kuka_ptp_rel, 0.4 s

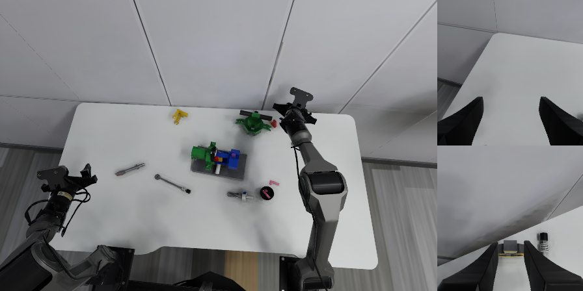R joints 8 130 -96 -50 29 67, 584 -315 86, 64 -28 -72, -39 -92 0, 30. L joints 47 81 -19 58 -33 -34, 284 455 132, 81 19 -56, 23 -97 0, 70. Camera 58 -45 958, 38 3 -92, 5 -100 -1

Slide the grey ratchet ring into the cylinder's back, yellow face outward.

R: PTP_REL {A1 -0.34, A2 1.83, A3 -2.03, A4 0.51, A5 -0.08, A6 -0.74}
R: GRIP(29.4)
L: GRIP(70.5)
